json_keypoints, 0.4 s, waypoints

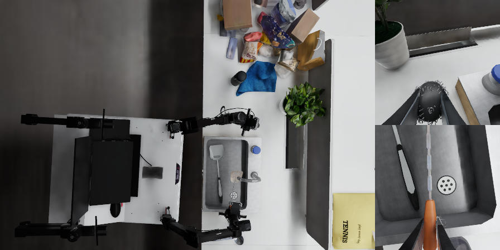R 400 -176 115, -2 39 -92, 99 -10 -6, 17. L 513 350 157, 89 -18 -41, -20 -98 -1, 28. Camera 67 349 2000, 2 -1 -100, 100 6 1
{"right": {"points": [401.9, -222.4, 225.6, 381.1, -174.1, 116.1, 418.0, -177.7, 113.8]}, "left": {"points": [406.1, 371.7, 206.3, 508.7, 326.4, 157.0, 518.3, 373.9, 157.4]}}

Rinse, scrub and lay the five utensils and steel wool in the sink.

{"right": {"points": [399.5, -221.7, 233.7, 386.8, -170.4, 125.4, 406.6, -172.3, 124.1]}, "left": {"points": [422.4, 288.2, 221.4, 522.8, 251.0, 166.2, 527.9, 270.4, 166.2]}}
